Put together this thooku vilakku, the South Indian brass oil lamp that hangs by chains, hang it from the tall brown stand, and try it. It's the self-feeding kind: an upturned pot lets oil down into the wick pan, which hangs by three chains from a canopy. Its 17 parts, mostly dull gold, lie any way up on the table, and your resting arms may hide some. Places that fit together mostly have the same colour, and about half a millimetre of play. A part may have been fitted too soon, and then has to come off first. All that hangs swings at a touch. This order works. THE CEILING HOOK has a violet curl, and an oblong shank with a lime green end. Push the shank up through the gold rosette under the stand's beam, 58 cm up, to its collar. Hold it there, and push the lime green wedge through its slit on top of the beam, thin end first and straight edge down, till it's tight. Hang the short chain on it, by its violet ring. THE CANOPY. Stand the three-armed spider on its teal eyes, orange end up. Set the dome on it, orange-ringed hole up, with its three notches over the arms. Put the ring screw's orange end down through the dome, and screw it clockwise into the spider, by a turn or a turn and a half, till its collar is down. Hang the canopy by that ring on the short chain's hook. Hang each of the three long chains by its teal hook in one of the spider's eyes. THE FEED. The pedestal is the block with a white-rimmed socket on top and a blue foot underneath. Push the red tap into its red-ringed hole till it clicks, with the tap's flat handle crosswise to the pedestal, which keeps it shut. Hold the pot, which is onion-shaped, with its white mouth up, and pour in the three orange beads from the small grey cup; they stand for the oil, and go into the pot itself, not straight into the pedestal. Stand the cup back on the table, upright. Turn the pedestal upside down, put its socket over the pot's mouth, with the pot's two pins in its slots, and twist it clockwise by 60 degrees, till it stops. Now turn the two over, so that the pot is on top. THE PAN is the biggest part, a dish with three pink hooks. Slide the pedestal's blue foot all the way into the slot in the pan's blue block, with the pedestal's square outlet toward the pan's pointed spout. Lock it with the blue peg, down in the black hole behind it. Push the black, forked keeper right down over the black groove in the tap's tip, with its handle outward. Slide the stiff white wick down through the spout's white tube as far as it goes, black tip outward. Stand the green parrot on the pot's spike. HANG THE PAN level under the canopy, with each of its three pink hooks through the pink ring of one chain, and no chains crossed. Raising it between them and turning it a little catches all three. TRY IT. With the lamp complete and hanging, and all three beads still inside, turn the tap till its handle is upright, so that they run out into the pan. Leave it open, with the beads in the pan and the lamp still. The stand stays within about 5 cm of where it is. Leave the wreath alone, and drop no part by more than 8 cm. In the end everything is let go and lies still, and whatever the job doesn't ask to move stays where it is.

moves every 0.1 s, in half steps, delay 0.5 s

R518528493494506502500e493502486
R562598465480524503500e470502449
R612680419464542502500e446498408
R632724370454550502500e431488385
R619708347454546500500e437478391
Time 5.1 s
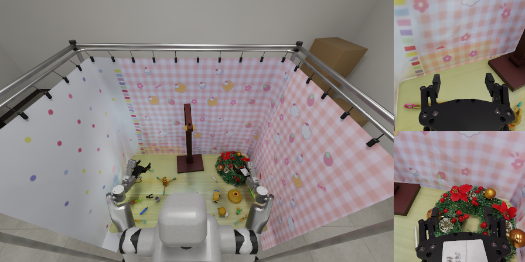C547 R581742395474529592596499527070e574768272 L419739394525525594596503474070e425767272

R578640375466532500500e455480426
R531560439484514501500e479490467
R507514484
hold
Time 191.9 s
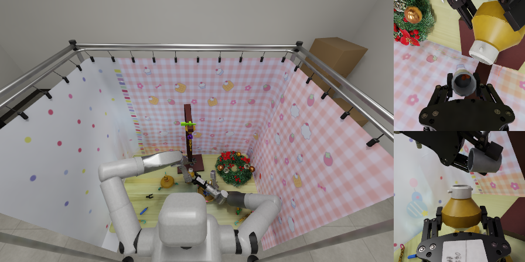C547 R495755382418478552537548580057e607722322 L502743399537582544409542496031e414662331

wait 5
L498500496508498498490
L496500494518498497490
L493504486520502495490
L493504486520502495490
L493504486520500495490
L495504486520500495490
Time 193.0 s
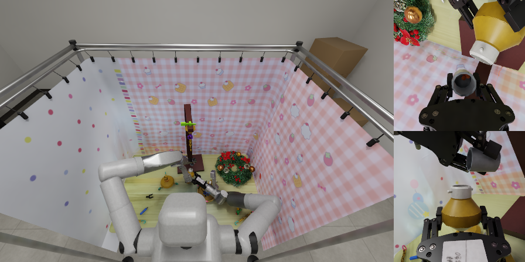C547 R495755382418477552537549579057e607723322 L502743399537582545410543496031e414662331

L495504488520500495490
L496504490520500495490
L496504490518500497490
L496504490518500497490
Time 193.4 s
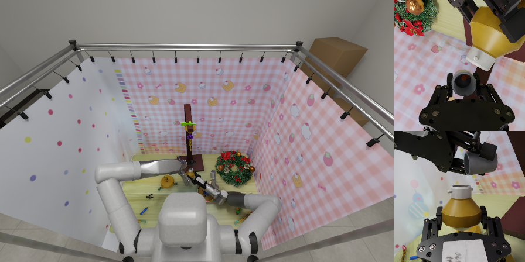C547 R495755382418477552537549579057e607723322 L502743398540572557411546504031e410663329

L496502492520500495490e490522508
L498502490518500495490e490528510
L494504492516500495490
L496502494518500495490
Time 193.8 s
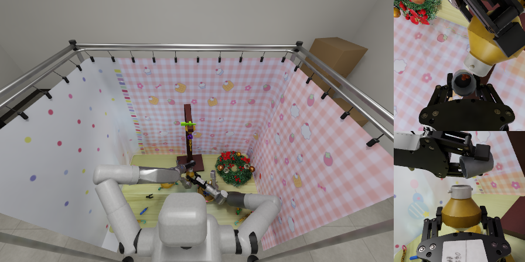C547 R495755382418477552537549579057e607723322 L502742397542560568413548511031e408664328

L496504492520500495490
L498504490520500495490
L498506490518500497490e499536516
L498506492518500497490e495542516
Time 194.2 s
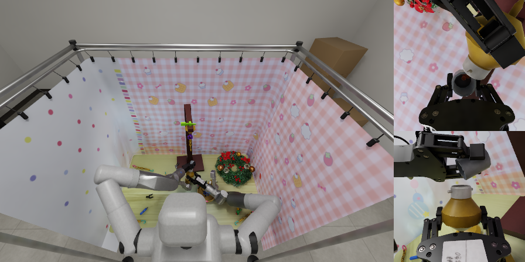C547 R495755382418477552537549579057e607723322 L502741396544547576415549519031e407668330

L494506492516498493490
L494506492518500495490
L496506492520500497490
L496506494518498497490e509538516
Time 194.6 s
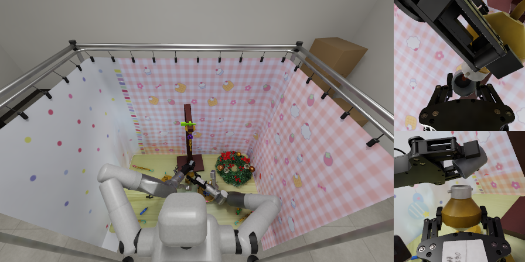C547 R495755382418477552537549579057e607723322 L501739395546531583417549528031e409671333

L498506494518500497490e503544514
L492508498518498495490
L494506496520500497490
L494508494518498495490e480570501
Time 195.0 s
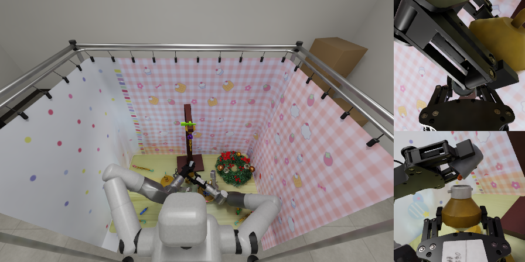C547 R495755382418477552537549579057e607723322 L501738394547516587420548535031e411677336

L492510500508496496490e482548497
L492512504
L496500504
hold
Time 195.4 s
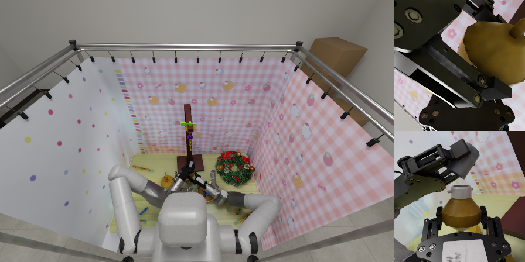C547 R495755382418477552537549579057e607723322 L501737392548500588421544543031e413684339

hold
hold
hold
hold
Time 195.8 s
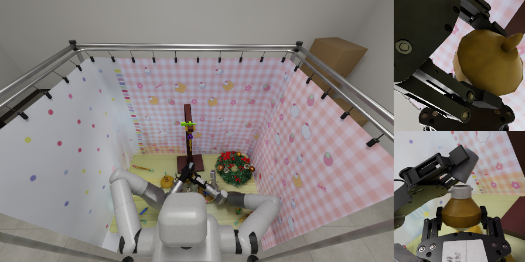C547 R495755382418477552537549579057e607723322 L501738392547494588422543545031e411691339

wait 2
L496502506484500503490
L490502510470500509490
L482490509468502507490e422482447
L472490509466500504490e413500436
L452492504464496500490
L442490495464498498490
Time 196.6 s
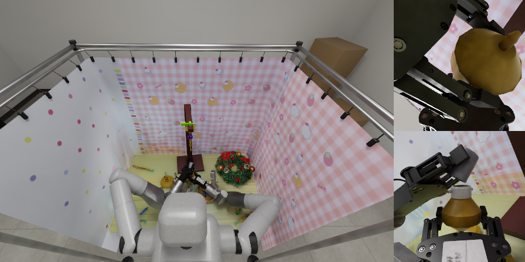C547 R495755382418477552537549579057e607723322 L500739393547497588421544543031e410691338

L432490495466498497490
L426490495468496497490
L450490498482496497490
L454490498482496497490
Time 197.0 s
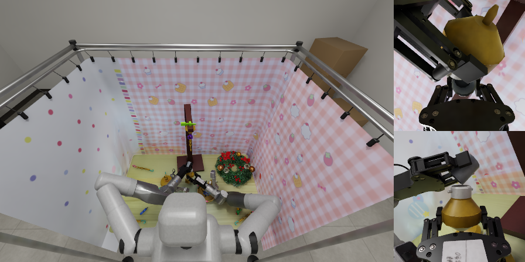C547 R495755382418477552537549579057e607723322 L495741394547523585419549531031e397686328

L442506487468498499490
L434502491466496498490
L436502491466496500490
L446510490466498502490
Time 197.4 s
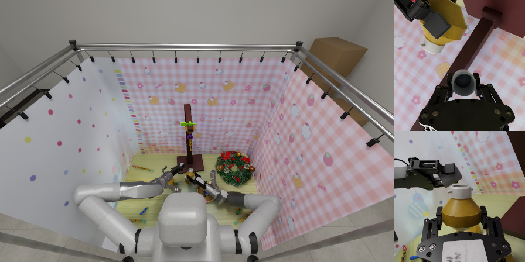C547 R495755382418477552537549579057e607723322 L483741392546543577419556517031e384684312

L452514488466498504490
L463522484464500506490
L469526483464502506490
L473530481466502508490
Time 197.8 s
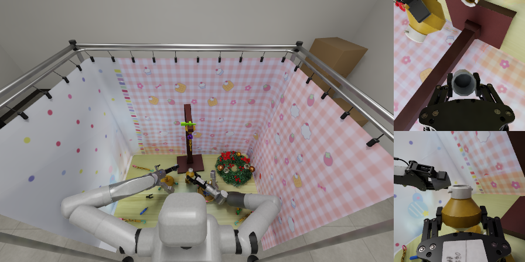C547 R495755382418477552537549579057e607723322 L472743388546560565419559503031e379684302

L473536479466500508490
L477542475464500508490
L477548475464502510490
L477554473463502512490
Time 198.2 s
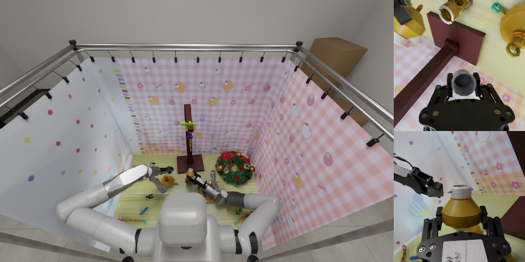C547 R495755382418477552537549579057e607723322 L464748384544577546417555487031e378683300

L479556473461500512490
L477560469462498510490
L472562465464498510490
L481542475478498509490
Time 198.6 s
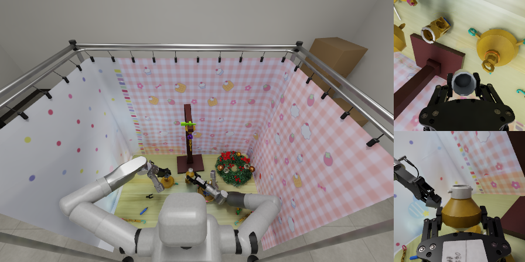C547 R495755382418477552537549579057e607723322 L459755379540589523415545475031e381680305

L479540475480498507490
L474546465474496507490e507524518
L472546465476496507490e505524516
L478544465478496505490
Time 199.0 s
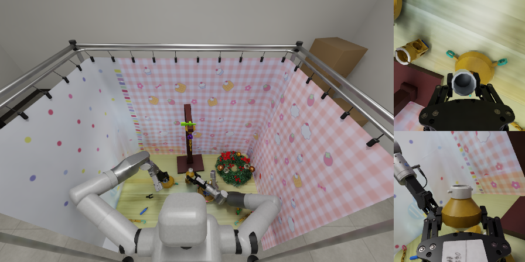C547 R495755382418477552537549579057e607723322 L456764373535594501412533465031e386678313

L470548459476494507490
L466550456476494507490
L479532473486498505490
L483524477488498503490
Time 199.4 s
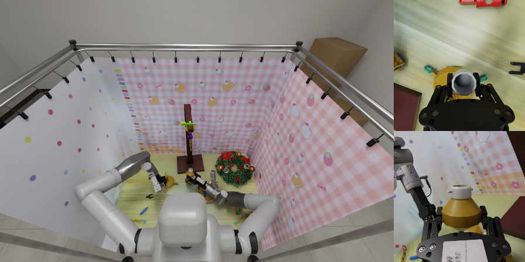C547 R495755382418477552537549579057e607723322 L450774366529594483412520458031e388681318

L483524475488498503490
L481526475488496503490
L487520479490498504490
L489518485492498504490
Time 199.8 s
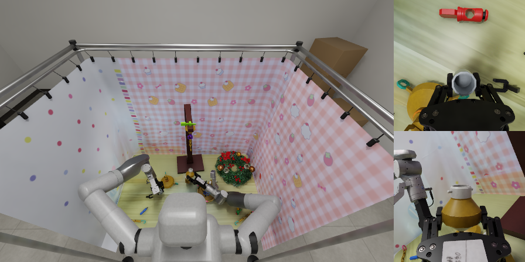C547 R495755382418477552537549579057e607723322 L445782359527592470413510452031e389684320

L491514488492500502490
L491512488494500502490e498516500
L493512488494498502490e496514500
L495512488494498502490
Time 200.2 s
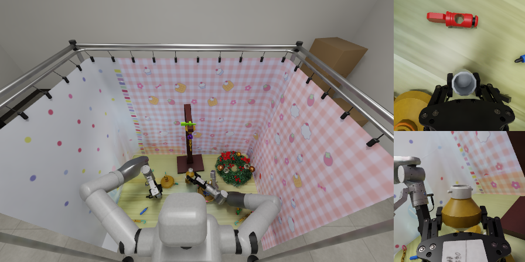C547 R495755382418477552537549579057e607723322 L442786355526590464414505450031e389686321

L490512490
L494510492
L496506496
L498504498
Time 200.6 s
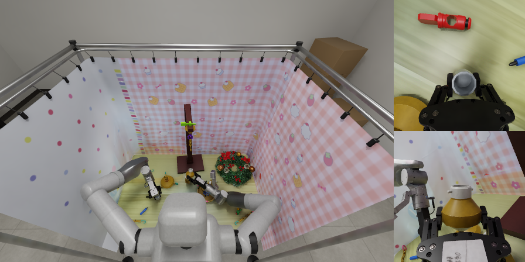C547 R495755382418477552537549579057e607723322 L440788353525588460414502449031e390687321

L498502498
L498502496
L498502498
hold
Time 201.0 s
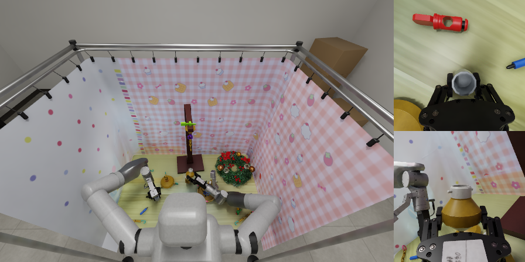C547 R495755382418477552537549579057e607723322 L439790351525588459414501449031e389689321

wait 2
L500510498498500500490
L500516498
L500516498
L500508500
L502508500
L502512500
L502514498498500500490
L500512500
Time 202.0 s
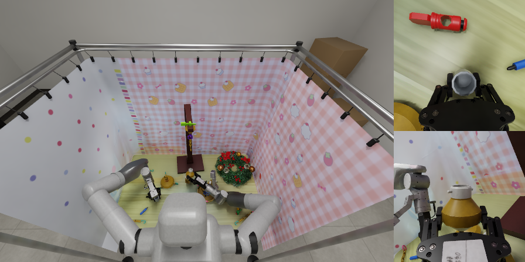C547 R495755382418477552537549579057e607723322 L439792351525587458414500449031e390689322

L500506500
hold
hold
hold
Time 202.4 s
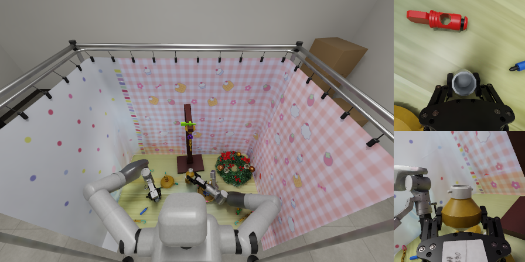C547 R495755382418477552537549579057e607723322 L439794351525587458414500449031e390691323

L502502500500500500514
L502502500500500500512
L500500500500500500509
hold
hold
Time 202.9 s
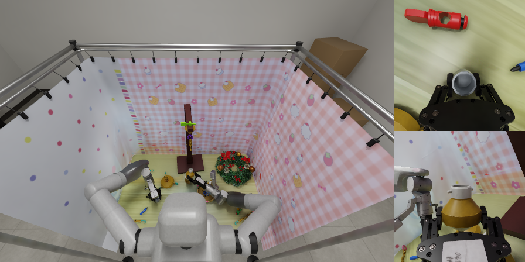C547 R495755382418477552537549579057e607723322 L439795351525587457414500449031e391691323

hold
hold
hold
hold
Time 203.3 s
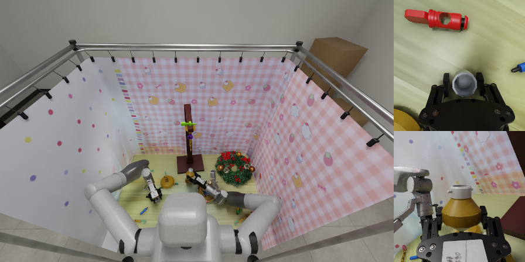C547 R495755382418477552537549579057e607722322 L439795351525587457414500449042e391691323

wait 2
R490472506486490497490 L493474514
R481444513474482493490 L487448527500498500500
R483418519476480493490 L504440538500484492500
R483418519476480495490 L522444539501470484500
R481420519476482495490 L529460531499466484514
R483420519476482493490 L533472525499466484514
R491448514488488495490 L523486513500480490509
R491448516488490495490 L526488511501480488500
R485446515476484493490 L537484516499472484500
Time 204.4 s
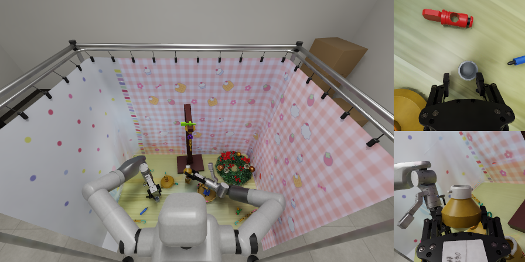C547 R491746384411491544529562573057e610714322 L440786355532585458418502442042e390688322

R487446513488488497490 L524490509499480488500
R494476508 L528494507501480488500
L544492512501470484500
L550494512501466482500
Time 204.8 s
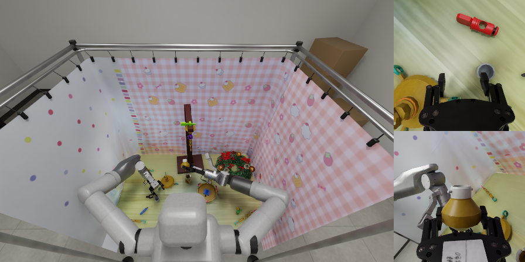C547 R487734387406501534524572565057e611705323 L445781360548581466433509427055e387688318

L550498510501466482500
L552502508501466482500e478528465
L554504506503464484500e479530467
L554506504503464482500
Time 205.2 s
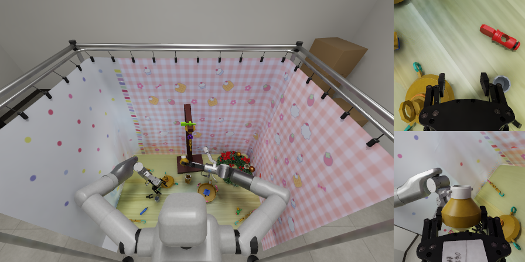C547 R486727389404505528522577561057e610701324 L452778363561576477448515416055e385689315

L552506502503466482500
Re502512496 L550508502501466482500
Re502512496 L550508500501468482500
L548510498501466482500
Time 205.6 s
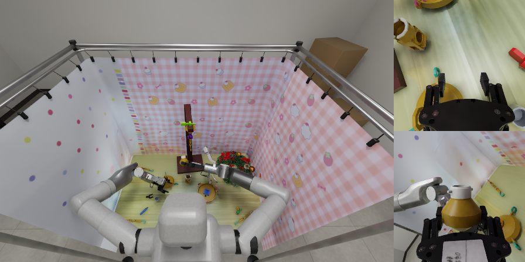C547 R485727389404505527522577561057e610701324 L462778367573568496475522406055e381693309

R504500502 L548510498501466482500
R504500502 L546512496501468482500
L544512498501468482500
L540510498499466482500
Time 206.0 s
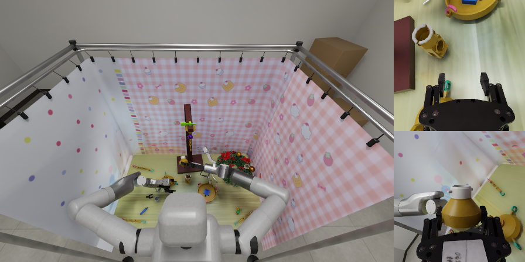C547 R485727388404505527521577561057e610702324 L472779370579558519503527404055e379697305

L536510498499466482500
L532510497499468484500
L530508499497468484500
L526506501497466482500
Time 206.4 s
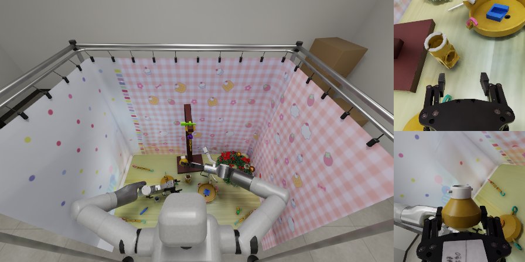C547 R485727388404505527521577561057e610703324 L480780372578547541531527409055e379701305

L524506501497466482500
L518508501497468482500
L518506503497468482500
L512506501496480490500
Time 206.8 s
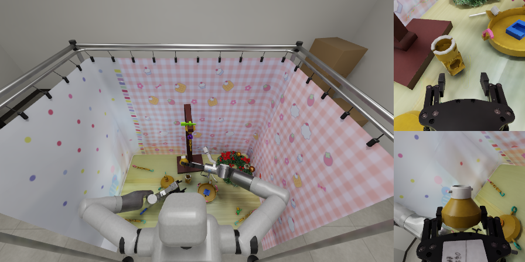C547 R485727388404505527521577561057e610703324 L485782374569538561557523421055e382708309

L512504501496482490500
Re502510496 L506502508499472488500
Re502512496 L512504501498480490500
L512506501497480488500
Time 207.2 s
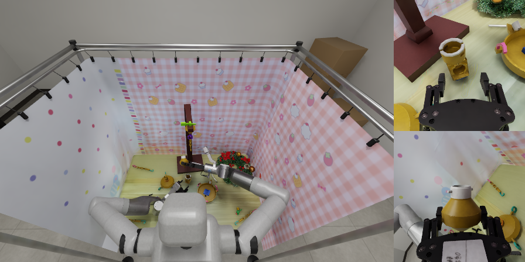C547 R485727388404505527521577561057e610703324 L488782376555531578578514439055e386717314

L506504508497472486500
L512504505498480490500
L510502498498494496500
L504500498e500512490
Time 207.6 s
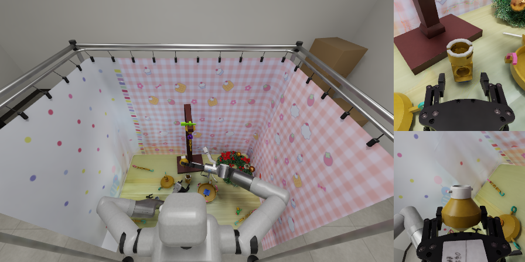C547 R485727388404505527522577561057e611704324 L489783378543528586588507453055e392724317

Le498510490
hold
hold
hold
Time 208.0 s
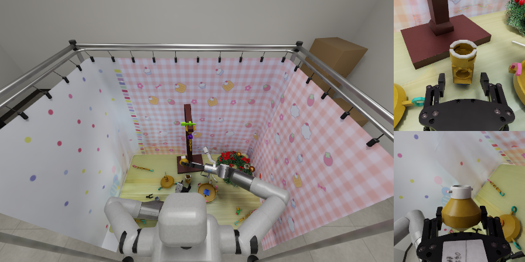C547 R485727388404505527521577560057e611704324 L490784379532526591594501466055e397730318

hold
L505504516502502498494
L511510531502504498494
L512512537
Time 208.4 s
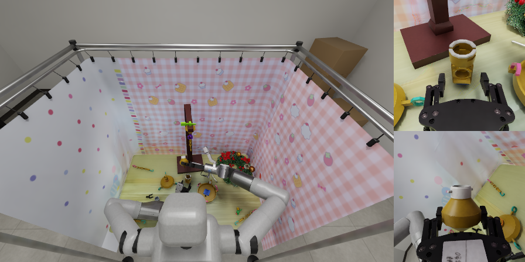C547 R485727388404505527521577561057e611704324 L490784379532526591594501466055e397732318

L512506537
L513504533
L511504532
L507502520
L504500508
L502500502500502500474
